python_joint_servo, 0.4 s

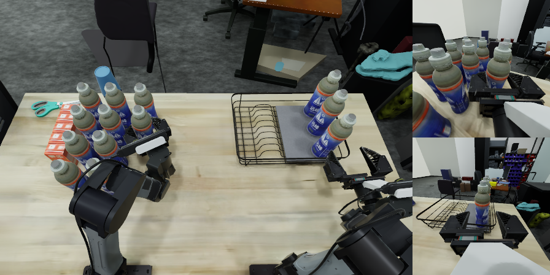R joints -58 98 29 70 -64 -1, 335 -459 182, 99 11 1, 11 -99 4, 92. L joints -24 115 40 75 -52 2, 464 204 147, 88 48 1, 48 -88 -3, 64. Camera -2 -5 848, 50 -2 -86, -1 -100 1
right.servo_j([-1.008, 1.717, 0.509, 1.226, -1.111, -0.021])
right.gripper.move(0.092)
left.servo_j([-0.420, 2.001, 0.696, 1.312, -0.913, 0.039])
left.gripper.move(0.064)

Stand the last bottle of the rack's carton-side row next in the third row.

right.servo_j([-1.009, 1.721, 0.506, 1.201, -1.111, -0.013])
left.servo_j([-0.415, 1.963, 0.693, 1.297, -0.920, 0.013])
left.gripper.move(0.024)
